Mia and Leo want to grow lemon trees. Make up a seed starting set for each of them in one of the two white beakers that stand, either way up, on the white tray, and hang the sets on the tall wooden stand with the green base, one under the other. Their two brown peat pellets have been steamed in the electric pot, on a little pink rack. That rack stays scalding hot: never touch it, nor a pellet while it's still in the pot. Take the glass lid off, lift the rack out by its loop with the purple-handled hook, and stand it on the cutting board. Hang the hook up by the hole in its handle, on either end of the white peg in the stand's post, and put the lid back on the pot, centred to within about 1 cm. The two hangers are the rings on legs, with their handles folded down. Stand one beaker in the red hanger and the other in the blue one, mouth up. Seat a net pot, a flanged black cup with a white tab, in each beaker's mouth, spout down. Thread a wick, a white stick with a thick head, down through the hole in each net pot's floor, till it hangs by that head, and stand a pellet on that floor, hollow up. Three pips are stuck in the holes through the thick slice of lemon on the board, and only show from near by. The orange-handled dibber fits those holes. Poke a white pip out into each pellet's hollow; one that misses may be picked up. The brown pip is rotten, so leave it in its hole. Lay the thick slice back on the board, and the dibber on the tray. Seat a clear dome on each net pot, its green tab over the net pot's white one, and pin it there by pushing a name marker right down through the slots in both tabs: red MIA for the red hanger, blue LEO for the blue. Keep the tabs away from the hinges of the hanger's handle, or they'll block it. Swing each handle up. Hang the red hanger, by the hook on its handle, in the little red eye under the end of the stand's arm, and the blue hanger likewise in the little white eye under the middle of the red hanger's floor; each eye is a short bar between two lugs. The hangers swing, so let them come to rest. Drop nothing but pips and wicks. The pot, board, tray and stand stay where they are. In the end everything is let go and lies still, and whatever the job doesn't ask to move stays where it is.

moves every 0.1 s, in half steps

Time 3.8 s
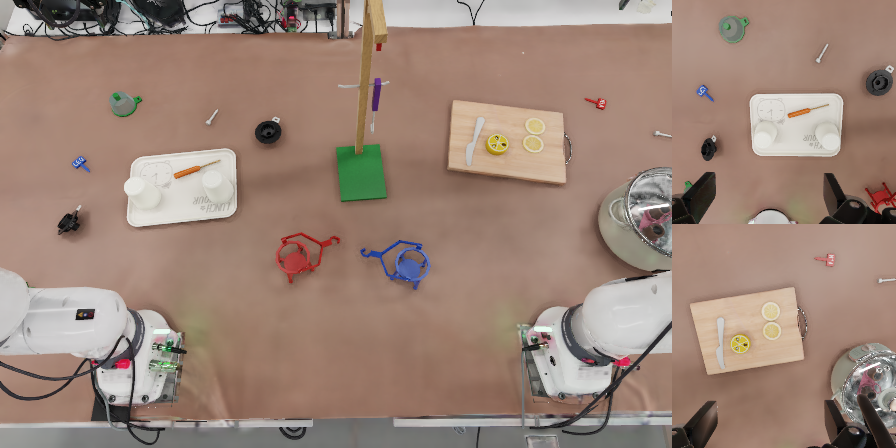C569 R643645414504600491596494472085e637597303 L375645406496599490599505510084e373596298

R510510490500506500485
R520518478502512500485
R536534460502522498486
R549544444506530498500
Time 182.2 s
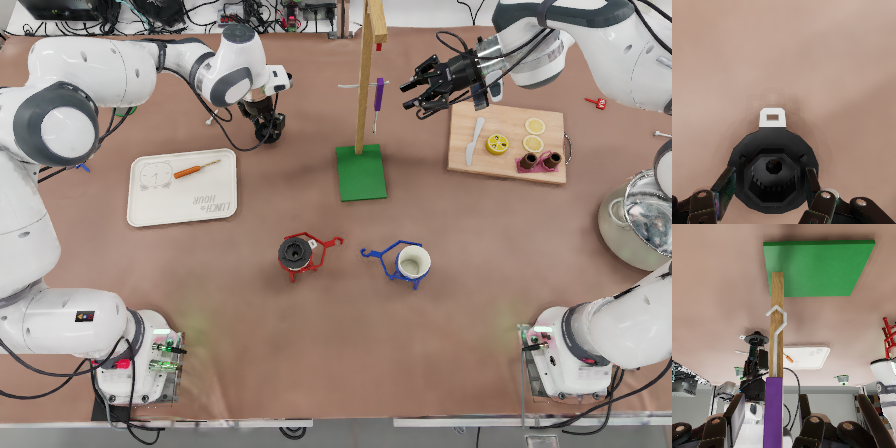C569 R535700410415553493509501400045e621604316 L444754423500600500590501457051e382628341

R498504506 L500500498500500500460
R498502506 L500500498500500500460
R498500506 L500502498500500500460
R498498506 L500500498500500500460
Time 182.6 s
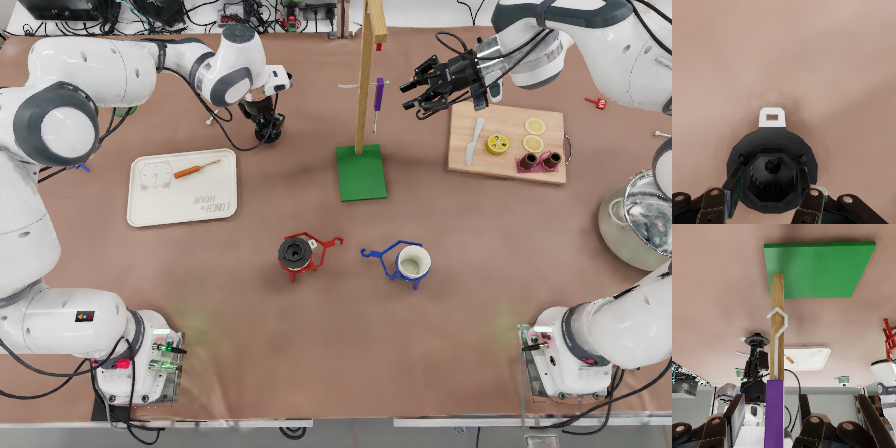C569 R535700411415553493509501400045e620604316 L444754423500600500590501457045e382628341

R498498504
hold
hold
hold
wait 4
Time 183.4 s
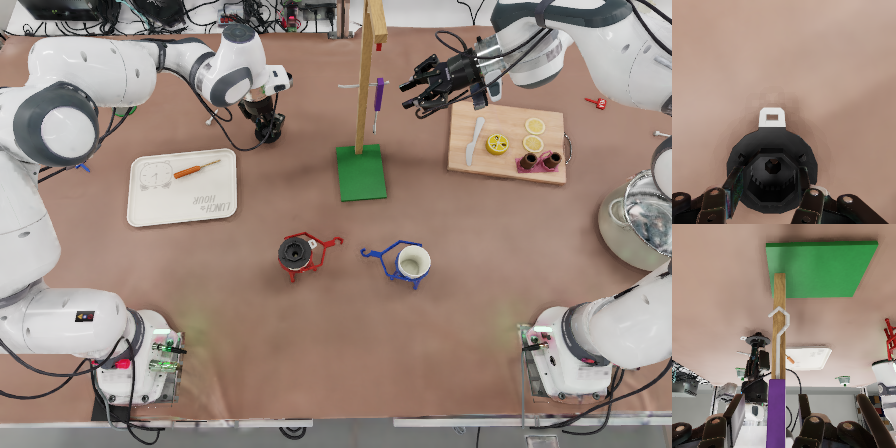C569 R535700411415553493509501400045e620604316 L444754423500600500590501457045e382628341

R516498492500502498525 L500484498
R532494484500506496525 L500468498
R556492469500508492524 L498444492500498500490
R578488453500512490513 L496422484500496500490
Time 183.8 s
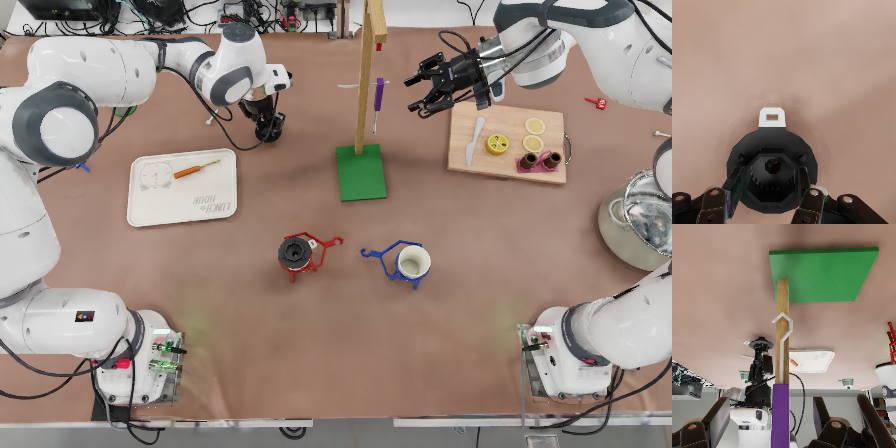C569 R539701412416554496506502400069e621603315 L444752424500600501590501457045e382627341

R577482445500510490500 L492420480
R585476435498510490500 L486414458496490500490
R591476429498512490500 L481416436494484500490
R597480427498514488500 L477416420492480498490
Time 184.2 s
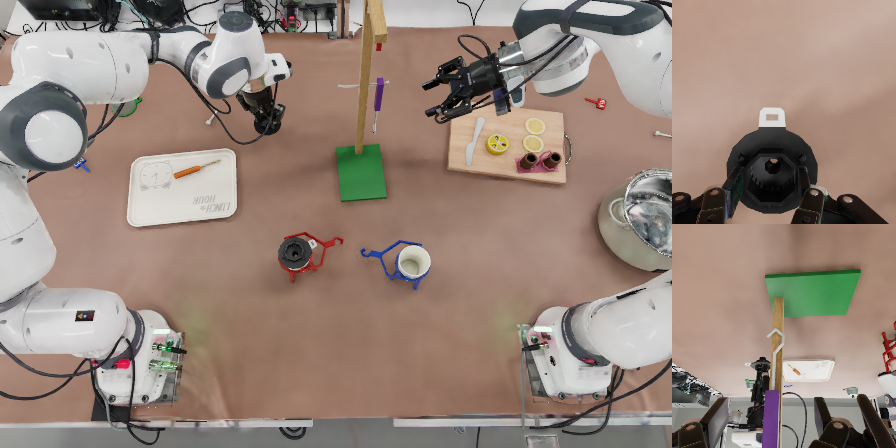C569 R549700407419558500502503400070e625599308 L445743423500600504592502461045e381621336

R581482435496512490500 L475430424492484500490
R583484433496512490500 L479430416492482500490
R587484433496512490500 L485430408492480500490
R595488429496514490500 L489426400492478500490
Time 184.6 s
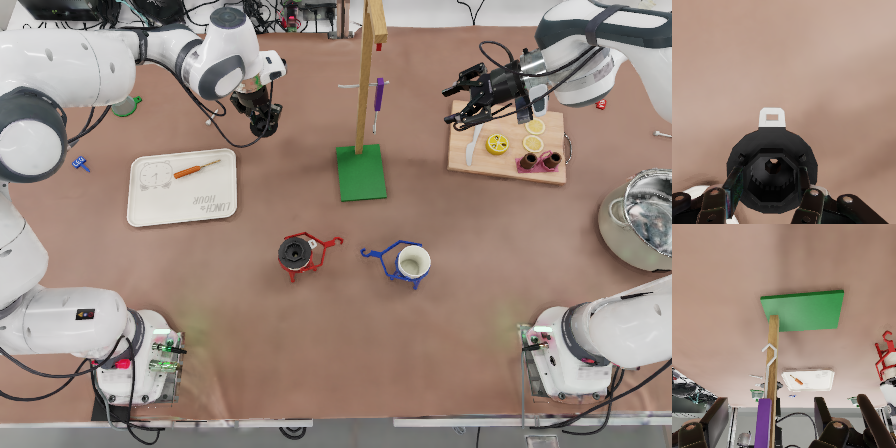C569 R560699402422562504497503400070e630596298 L445735415500600503595501469045e381613329

R579486437496512492500 L489436412494482500490
R581486433496514492500 L491436410494482500490
R585486433494514490500 L497438404494480500490
R593488429494514488500 L503436398494478500490
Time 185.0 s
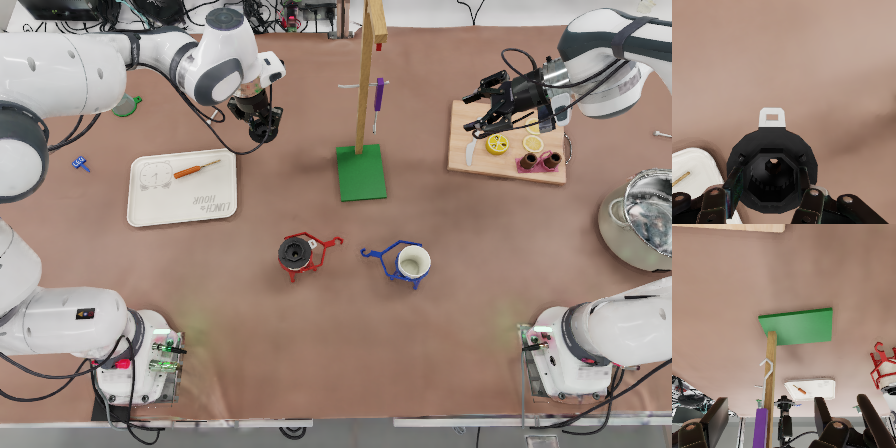C569 R571699396425566507492502400070e634594290 L447727405500600503597500477045e381607320

R577488437496512490500 L499446412494482502490
R579488435496514492500 L503448410496482502490
R583490433496514490500 L509448408494480500490
R591494429496516490500 L517448400494478500490
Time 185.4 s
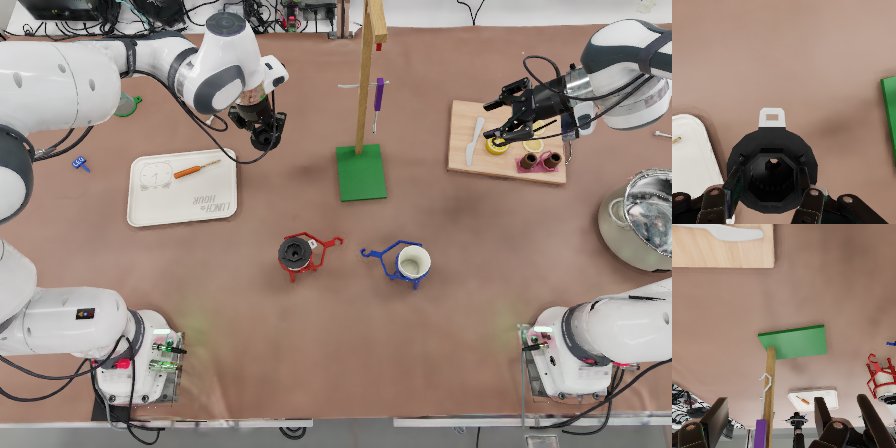C569 R582698391429570510487502401070e638593280 L450722396500600502599500486045e382602311

R575492437496514492500 L511456412496482502490
R577492435498514492500 L515456410496482502490
R581492433496514490500 L519458408496480502490
R589494429496516488500 L525456402496478500490
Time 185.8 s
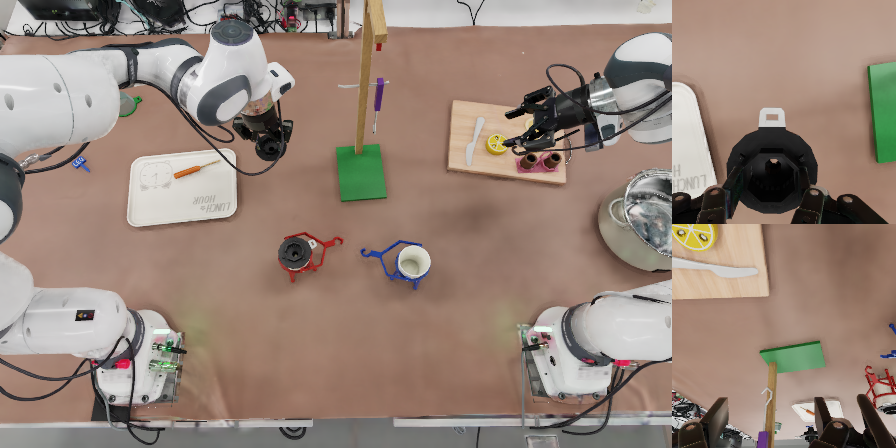C569 R594698385433573513482502402070e641593271 L455717386500600502600500494045e384599303

R573494437496514492500 L519462416496482500490
R573494435498514492500 L521464414496482500490
R575496431496514492500 L525464412496480502490
R585498427496514490500 L531466406496476502490
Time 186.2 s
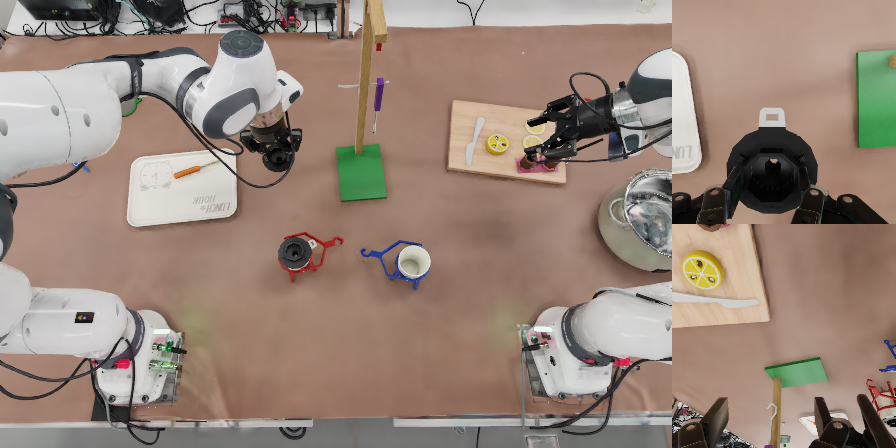C569 R605698380438576517476502403070e641594262 L461713376500600502600500503045e385597296

R567496435496512494500 L525470420496482500490
R567494433494512494500 L527470418496482500490
R569496429494512494500 L529472418496480500490
R579498427494514492500 L535472412494478500490
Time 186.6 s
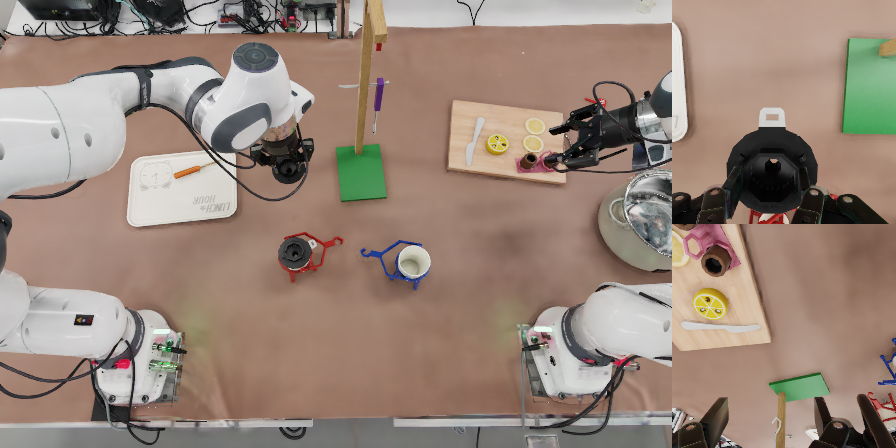C569 R617699375442579519471502404070e640596254 L468711367500600502599500512045e387596292

R563498435494512494500 L527474422494482500490
R565498433494514494500 L531476422496482502490
R567500431494514492500 L535478422496480502490
R577502427494514490500 L543478416496478500490
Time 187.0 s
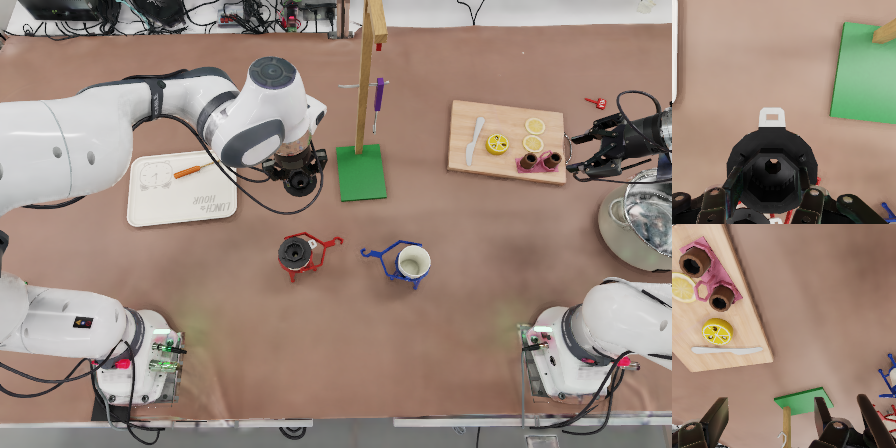C569 R628699369447582521467502406070e638598247 L476709358500600502598499521045e388595289

R561500435494512494500 L533478428496482500490
R561500435494514494500 L535478430496482500490
R563502433494514492500e445530443 L541476430496480500490
R573506429494516490500e441530447 L551476426494478500490
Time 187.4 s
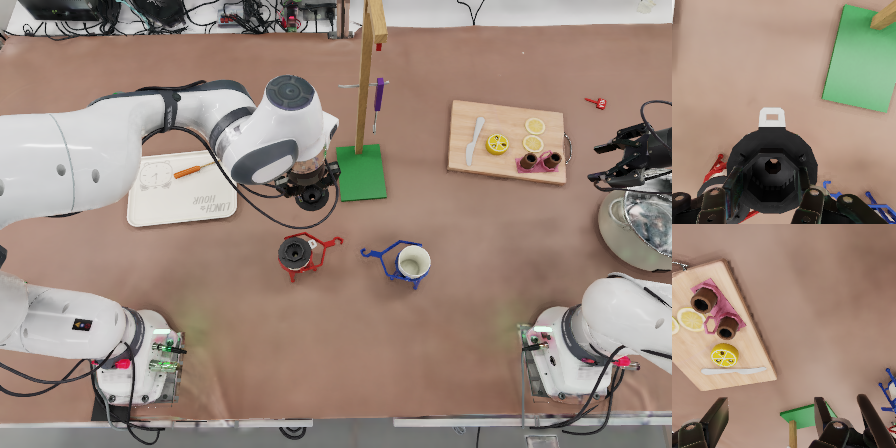C569 R639699363451584522461502408070e634600242 L483708349500600503595499531044e389595287

R557506437494512492500 L543478438494484502490
R559506437494512492500 L547480438494484502490
R561508435494512492500 L553486441494482502490
R571508431494512490500 L563490439494480502490
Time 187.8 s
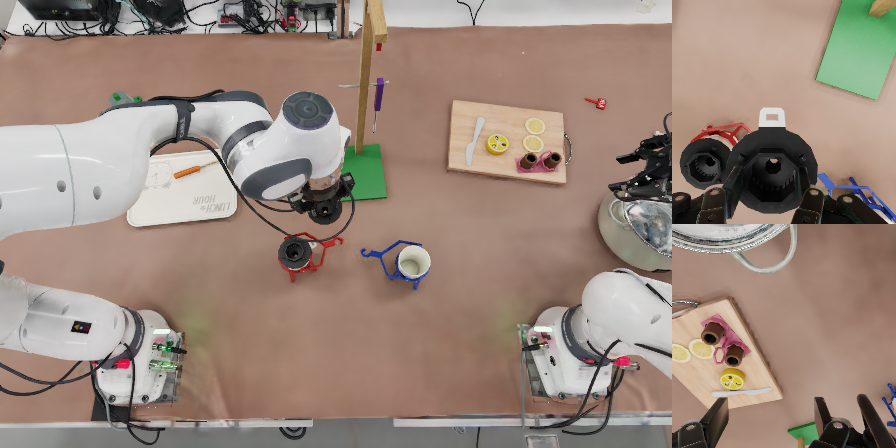C569 R650700357456587523456501410070e629602240 L491706340501600503592498540044e390595286

R555506439496510494500 L552494451494486504490
R555506439496510494500 L558498451492486504490
R559508437494510492500 L564502453492484504490
R569510433494510490500 L575502447492482502490
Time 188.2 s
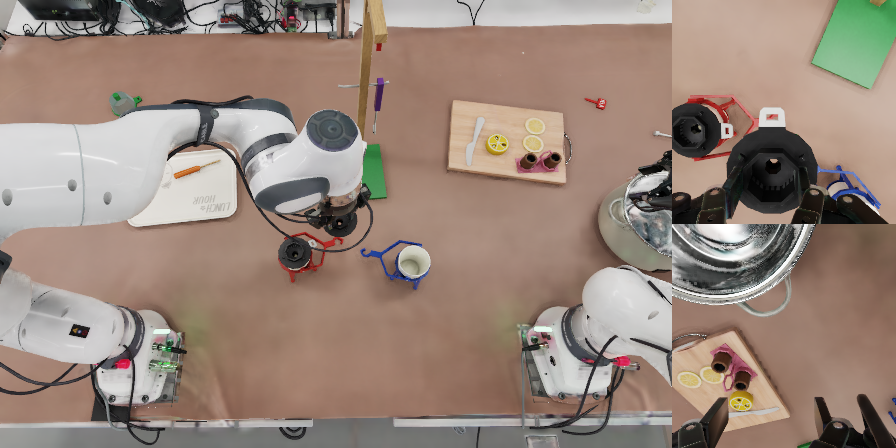C569 R661701351461589523450501413070e626602240 L499706332501600504588497548044e392597290

R553508443496508492500 L562502455492486502490
R555506443496508494500 L566504455492486504490
R559506441494508492500e460506504 L568504459492484504490
R569508437494510492500e462502512 L576506457494482504490
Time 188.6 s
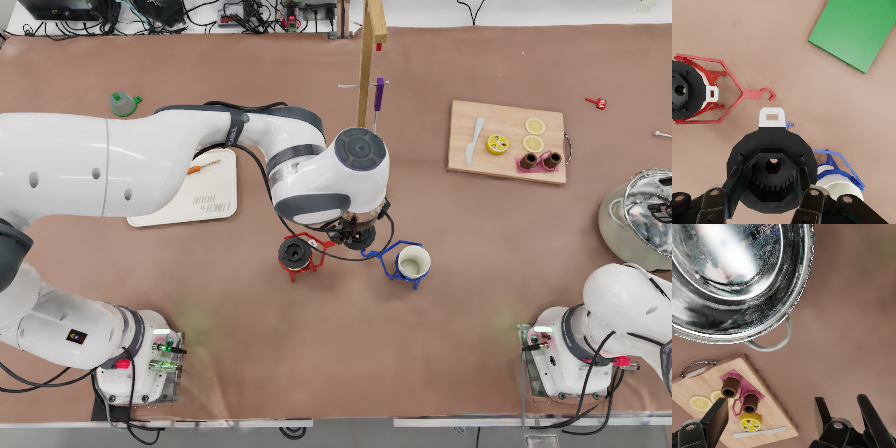C569 R671703346467591524445502416070e623603241 L510707325502600503583497556044e397599297

R557506445494506494500 L564506467492486504490
R561508445492506494500 L566510471492486504490
R567512445490508494500 L572512475494484504490
R577516441490508494500 L582514475496482506490
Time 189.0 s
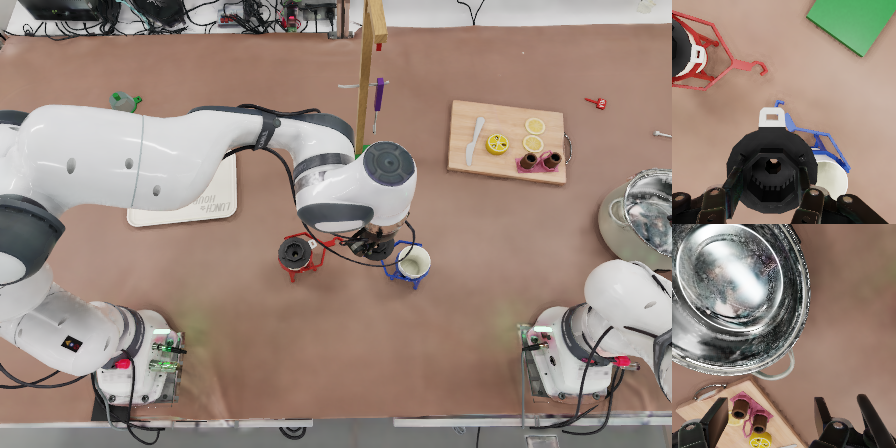C569 R681703339472593524441503419070e620602242 L520709320502600502578497563044e404604302

R564516451490506496500 L568512477496486506490
R568520451490506494500 L570516483494486506490
R574522451488508494500 L572518493494484504490
R585524447488510492500 L578520499496482504490
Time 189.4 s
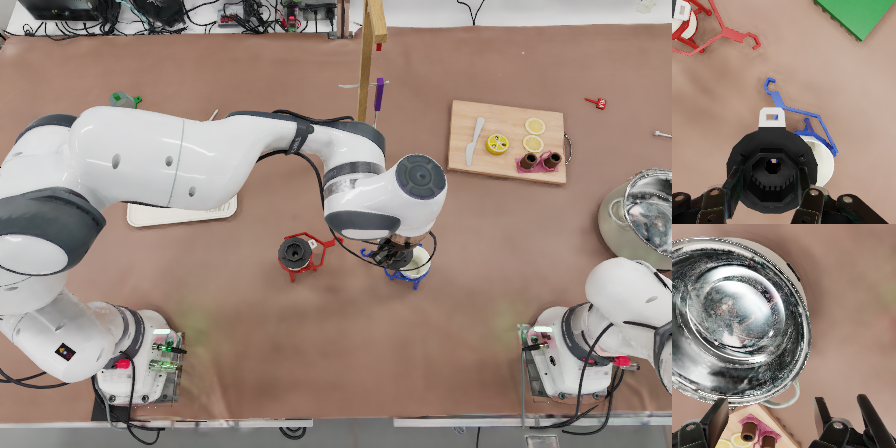C569 R692705333476594522437502422070e621600246 L530711317502600502572498569044e412610306

R570522453490508494500 L566516501496486504490
R570522453490508494500 L558520501496488506490
R574524451490508494500 L550520504496488506490
R583526447488508492500 L550520510498488506490
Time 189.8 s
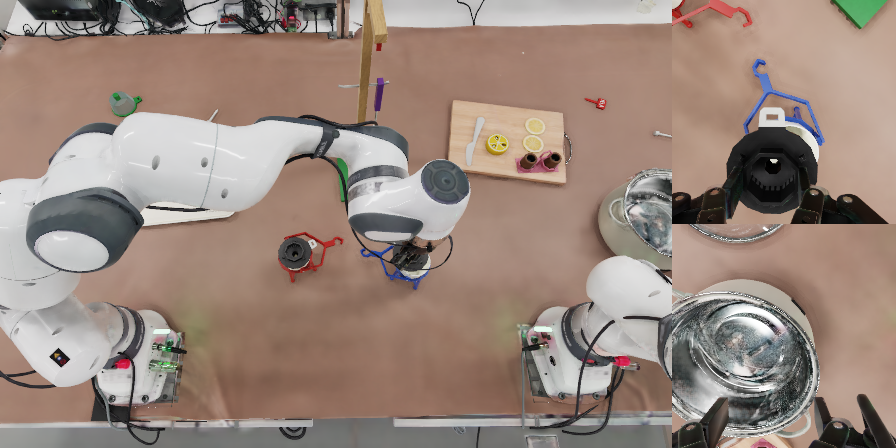C569 R702707328480596521433502426070e623598251 L539716317501600501567499574044e420617308

R568524453490506494500 L540514510498492504490
R568526451488506494500 L528516506498496504490
R572526449488508494500 L514518504
R581528445488508494500 L506522504
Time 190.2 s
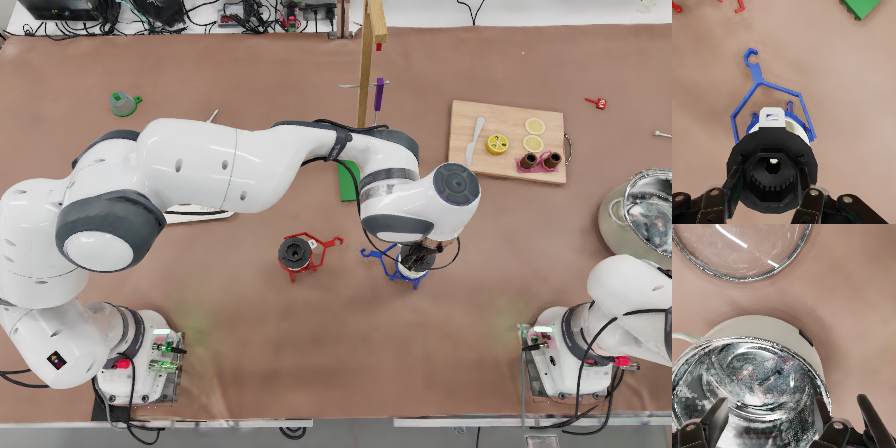C569 R713710323485597518429502430070e628596256 L543720317501600500565499576044e424621309

R566524453490506496500 L504516504
R568528451490506496500 L504506504
R572530451488508494500 L506498504
R579534445488510494500 L508494504
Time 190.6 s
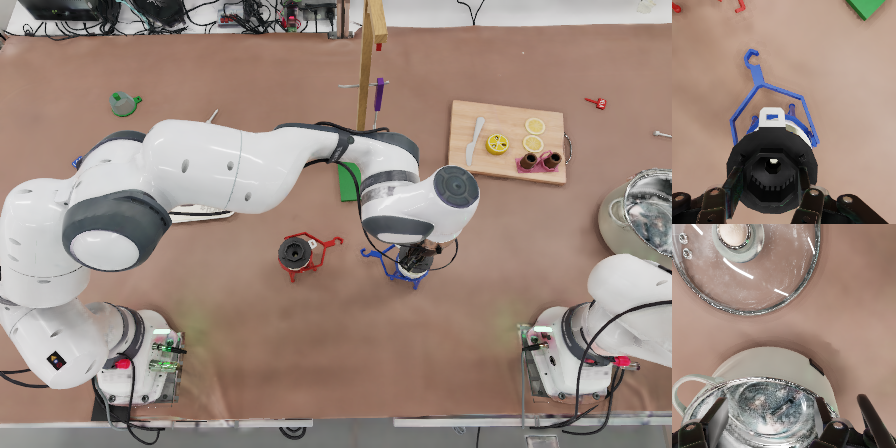C569 R724713317489598516425503433070e633594261 L542722317500600500565500576044e425622310

R562530453488506496500 L508492504
R564532451488506496500 L506492504
R568536451488508496500 L504494502
R577538447488510496500
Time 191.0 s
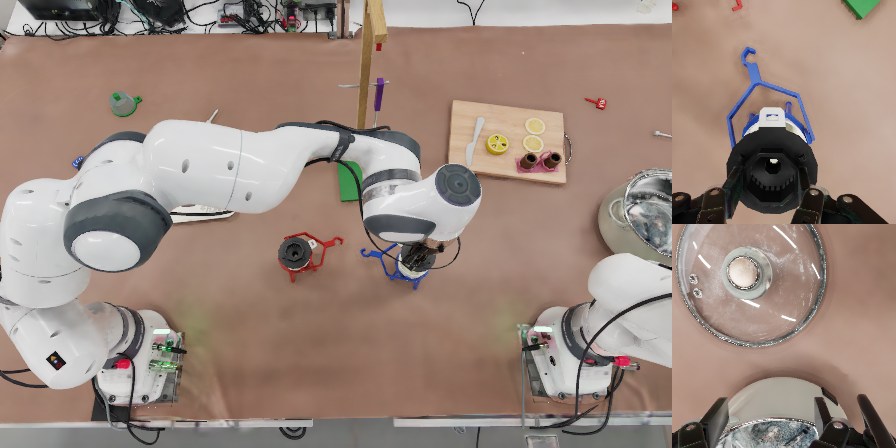C569 R734717312493599513422503438070e640593267 L544721318501600500565499576044e425622309

R560534453488506496500
R562538453488506498500
R564542455488508496500
R570546453490510496500
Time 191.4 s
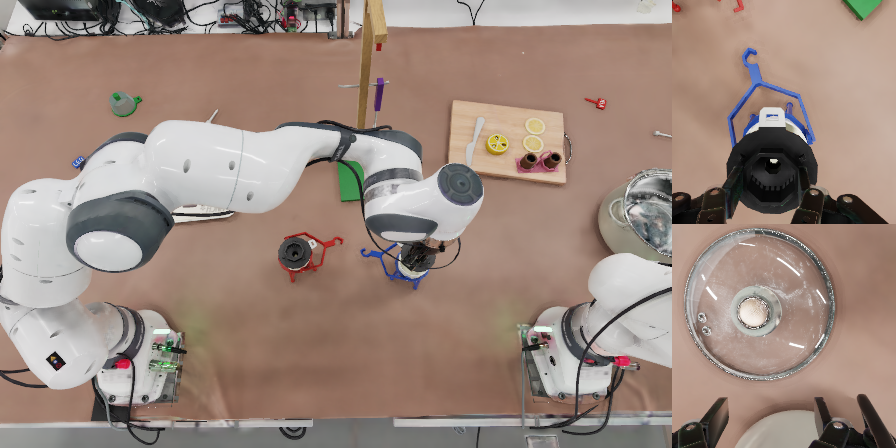C569 R744721306497600508419502441070e648594274 L543721318500600500565500576044e426623310

R556540459492508498500
R550542464494508500500
R542540470494506500500
R538538474496506500500
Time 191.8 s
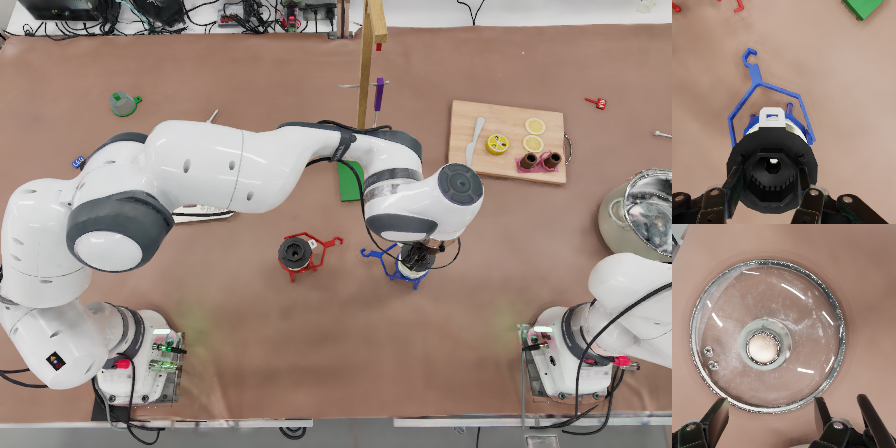C569 R752726302499600503417501444070e654595280 L543721318499600500565500576044e426623310

R532534476498506500500
R524530480
R518524482500504500500
R514520484
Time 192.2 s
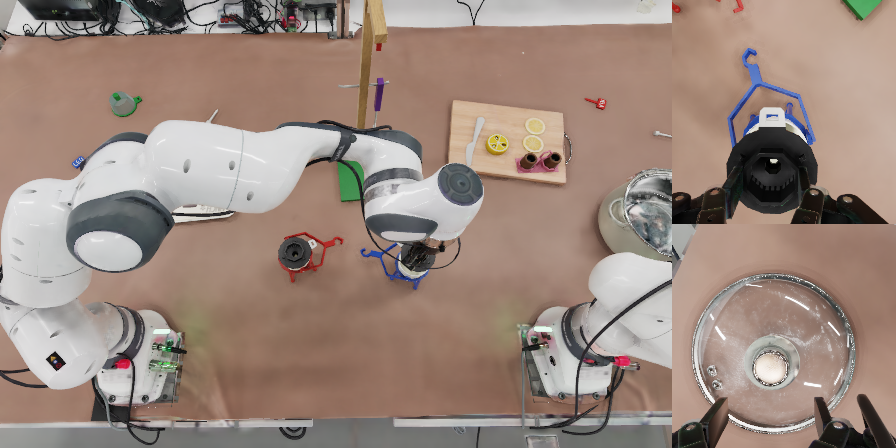C569 R757730299500600501416501446070e660596285 L543721318499600500565500576044e426623310

R512518486500504502500
R510518486
R510518486500504502500
R510520486
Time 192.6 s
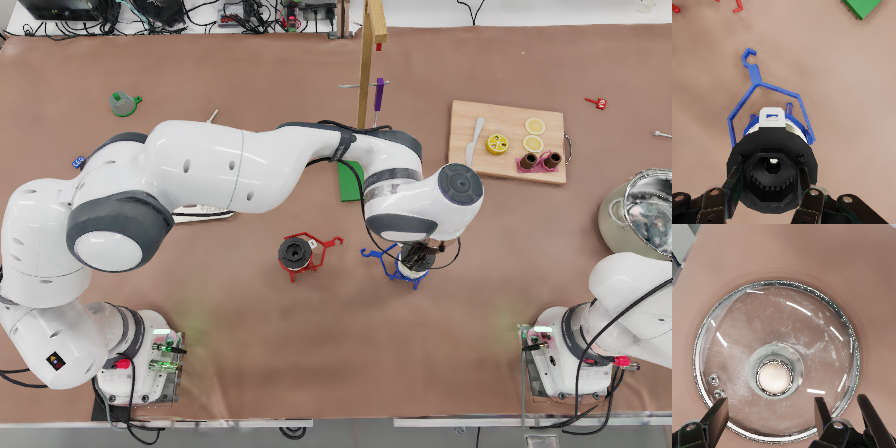C569 R759732298501600500415500447070e662597287 L543721318499600500565500576044e426623310

R506516490
R502512492
R498510494
R496506494
